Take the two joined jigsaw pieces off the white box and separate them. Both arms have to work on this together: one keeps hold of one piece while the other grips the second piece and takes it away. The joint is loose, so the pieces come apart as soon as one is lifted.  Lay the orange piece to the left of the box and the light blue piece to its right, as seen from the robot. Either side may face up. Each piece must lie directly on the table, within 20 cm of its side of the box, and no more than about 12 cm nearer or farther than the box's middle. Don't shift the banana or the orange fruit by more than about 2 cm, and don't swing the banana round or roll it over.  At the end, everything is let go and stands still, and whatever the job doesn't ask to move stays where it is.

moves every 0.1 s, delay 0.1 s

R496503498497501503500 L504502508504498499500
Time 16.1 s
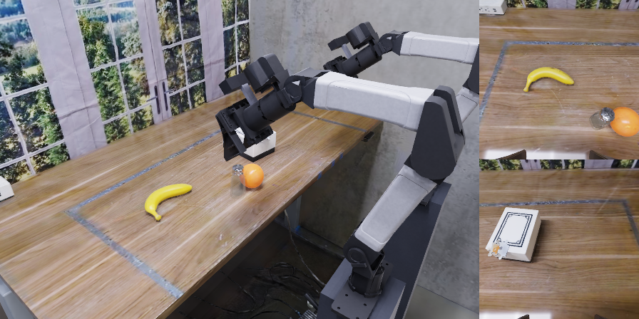C530 R575606539440565546561501579074 L497605439439564546561501580073

R492506496493502506500 L508504516509495498500
R488512493489503509493 L515510525514492495495
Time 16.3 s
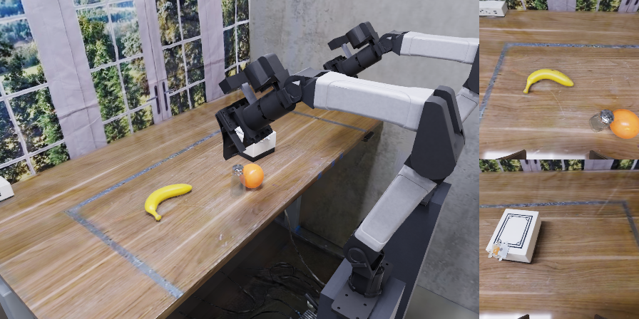C530 R573605540438563547562503579074 L496602441437561548560499580073

R485520489484503511493 L523521530516489491495
R490524489484503507500 L520527521511490489500
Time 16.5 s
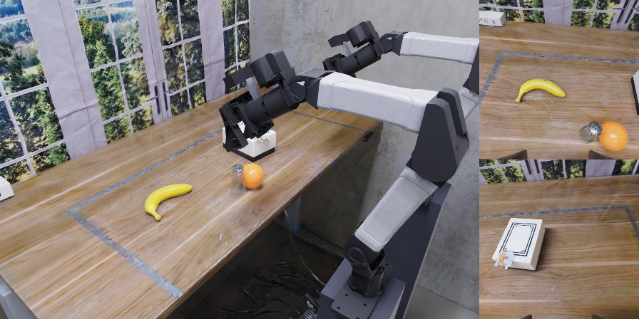C530 R570604539433559545562510578066 L499602448435555553558491581065

R491529487482503507500 L519529521512489488500
R488529488481503509500 L518527524514487490500
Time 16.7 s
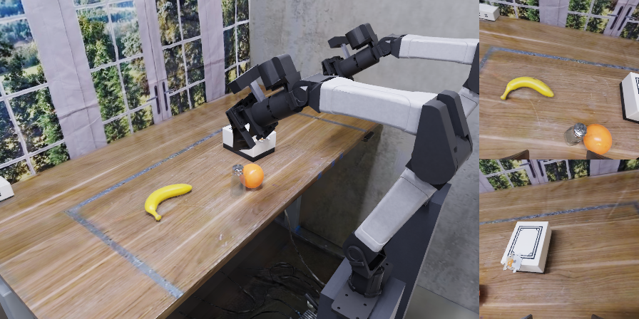C530 R568605538431558542562517577068 L501604452435554554554483582066

R492529489483503506500 L518525520511489490500
R491530488481503506492 L519527520511488489493
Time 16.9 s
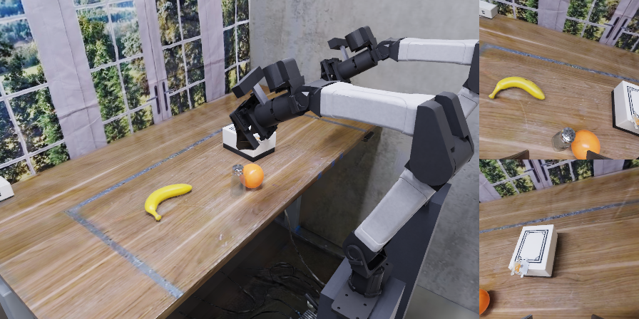C530 R566607537428557539561526575068 L505606457435551557551474582066

R488530489481504508492 L517526523514487490493
R491530490482503505500 L516526519511489491500
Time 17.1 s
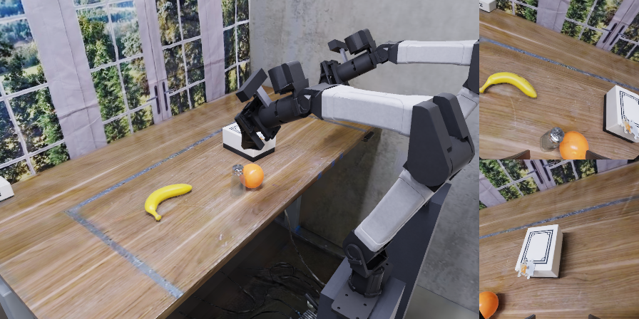C530 R563608536425554538560531574059 L506606461434548558548468582060

R492534488480503505500 L516530518510488490500
R489534489480503507500 L515531523512487490500
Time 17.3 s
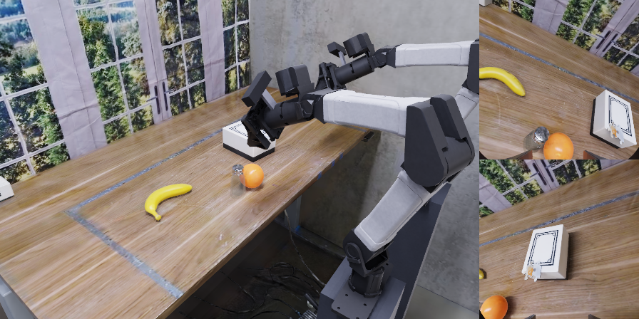C530 R561610535422552535559540570060 L509607466433544559543458580059

R492532490482503505500 L513532519509489490500
R492534488480503504492 L513539519508488489493
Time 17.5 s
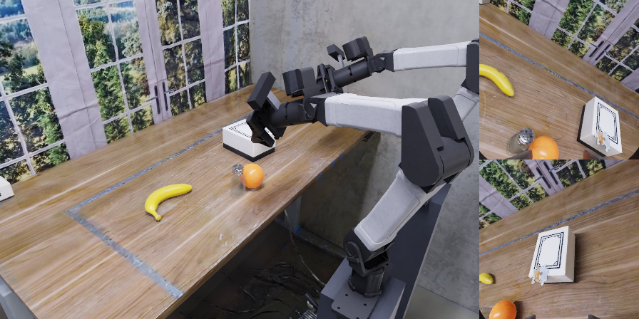C530 R558612534419549533556548567060 L512607472432539561539449577059

R490533489479504506492 L514540523510487489493
R493531489481503505500 L513537519507489490500
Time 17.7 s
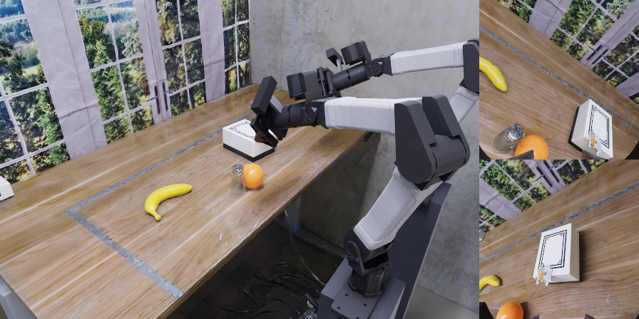C530 R555613533417546531554555564051 L514608477430536562535442573048

R493534488480503504500 L512540519508488489500
R490534488479503506500 L512538522511487490500
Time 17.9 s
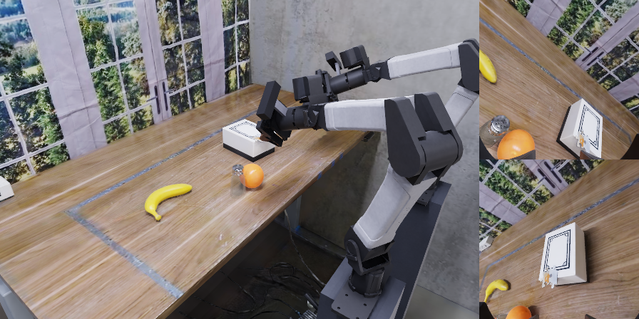C530 R553615532415544529552561559052 L516610481429534561530435570051

R492532489481502504500 L511538518507489491500
R493535486479502504492 L512542517506488491493
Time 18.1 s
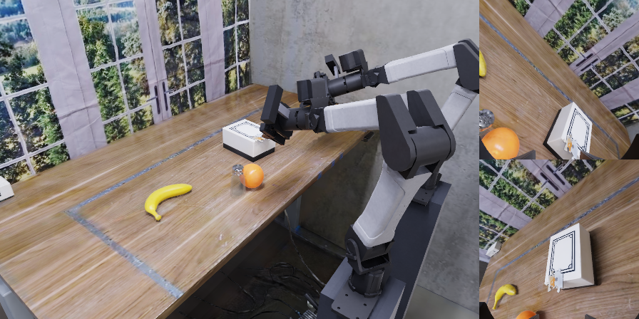C530 R551617532413541528549568555052 L519612487428531562525429565051

R490534486479502506492 L511540521510487491493
R493532486481502504500 L510538516507489492500
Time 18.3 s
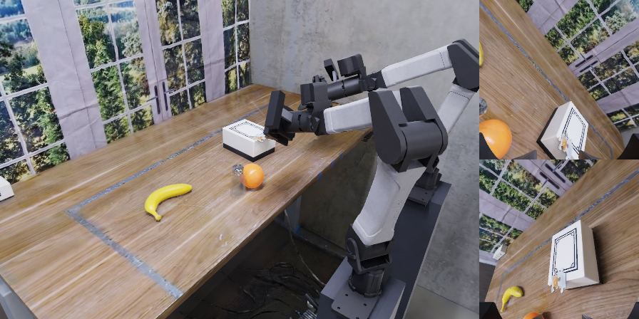C530 R548617532411536527545574551043 L521612492425527561520422560041

R493536486479501503500 L509542516507489491500
R489534485479501506495 L509539521510487492500
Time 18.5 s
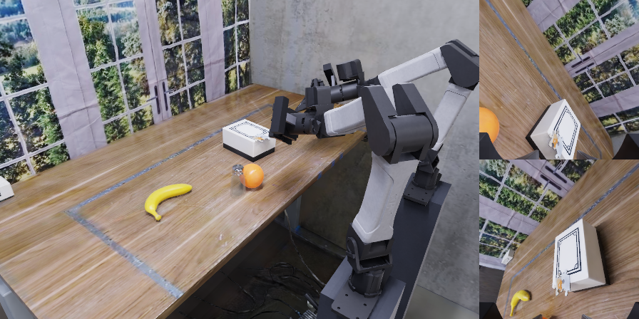C530 R546620532410534526542579545045 L523615496424526559515418555044

R492532486481501503495 L509537517507489493500
R493536484479501502500 L509537520508489493492
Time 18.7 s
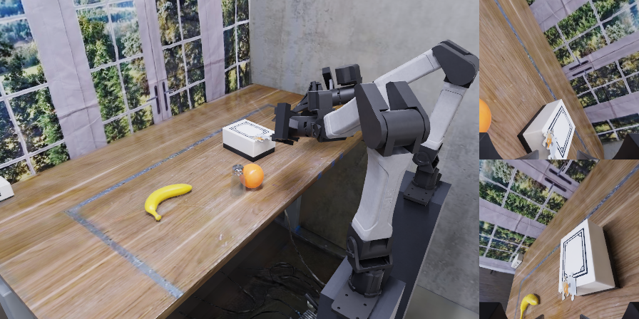C530 R543622531408530525538584540038 L526621500423526558510415552044

R491533486479501505500 L506525525513488494492
R493532487481501503500 L506521523512490495500
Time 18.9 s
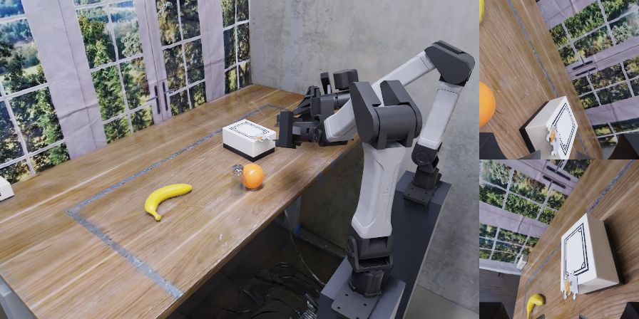C530 R540622530406524524532588536039 L527623505420523556505411545032

R496536487480501501493 L504523520510490495500
R496531489482501502493 L501521517510490495500
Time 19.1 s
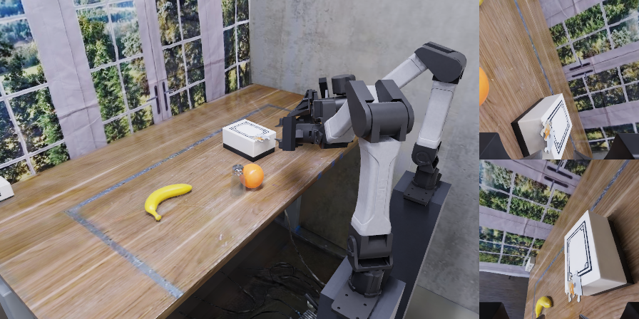C530 R539625530405523523529591529035 L528625509419522554502408540036

R496529490484501501500 L501520518509491496500
R498530490484500499500 L502521515507493496500
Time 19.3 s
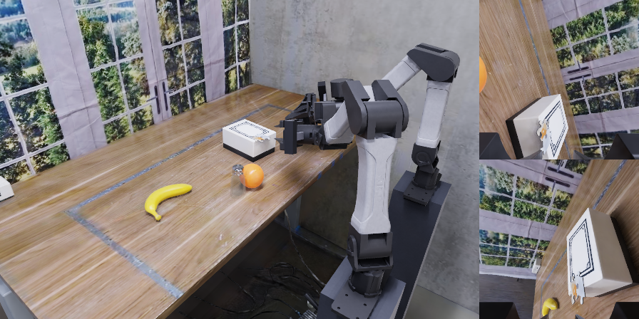C530 R537626530405520523525594525033 L528626512417520552498406534036

R500528490487500499500 L501520511505494497500
R501526491488500499500 L499519508504495497494
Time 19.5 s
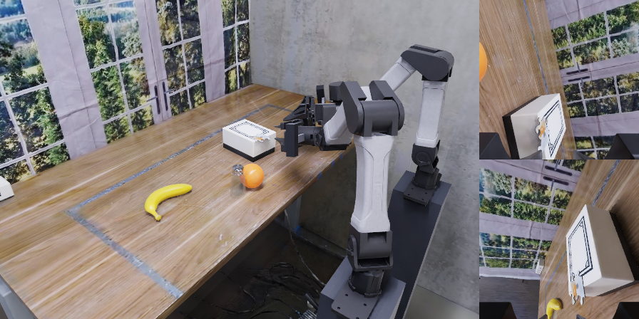C530 R536627529404518523523595521033 L528627515416519551496405530036

R502526491489500498500 L498519506504496498494
R502526492489500498500 L498519506503496498500
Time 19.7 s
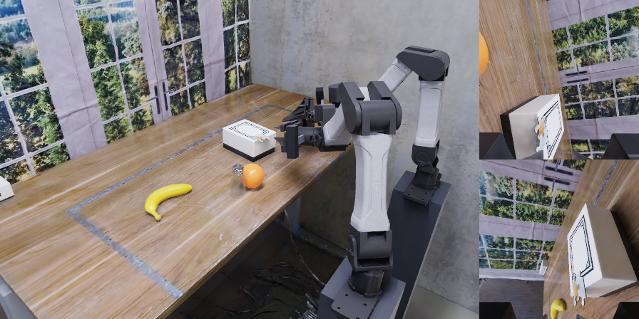C530 R535627529404516522521596519033 L528627516415518550495403526027

R502525492489500498500 L498521506502496498500
R502526493489500497500 L498521506502496498500
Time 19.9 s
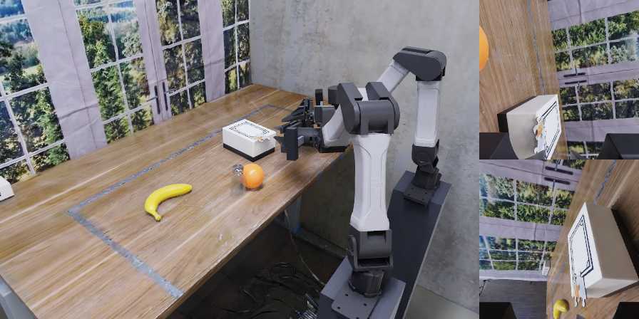C530 R534627529404515522519597517033 L527628517414517549494403523029

R503525492490500497500 L498520505502497498500
R504523492491500497500 L500519503
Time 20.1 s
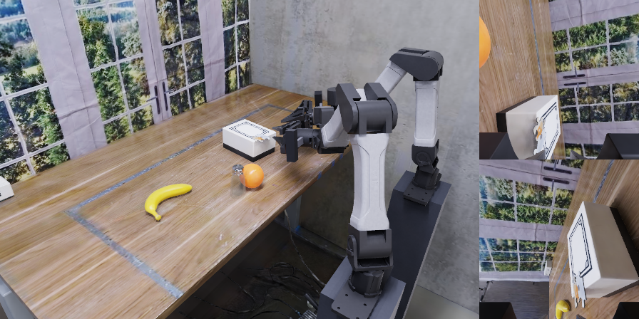C530 R534628529404515522518597514033 L527629518414516548493402520029

R505522492493500496500 L500518501
R505522493493500495500 L501516501
